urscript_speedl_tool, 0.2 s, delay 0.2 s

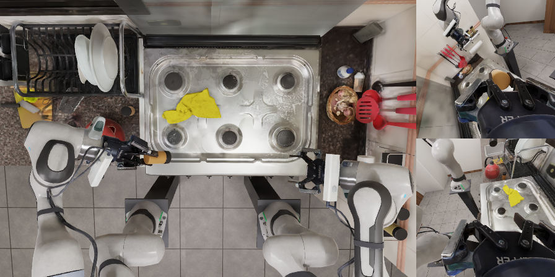R 273 1016 -219, -78 63 -3, 7 14 99, 82. L -181 957 -174, 84 46 -28, -50 49 -71, 42. Camera 1372, 0 99 -11, 100 0 0

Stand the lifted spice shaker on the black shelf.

speedl(in_tool([0.030, 0.043, 0.086, 0.07, 0.30, 0.01]), a=5) # right
rq_move(17) # right
speedl(in_tool([-0.019, -0.055, 0.136, 0.12, 0.16, 0.31]), a=5) # left
rq_move(249) # left
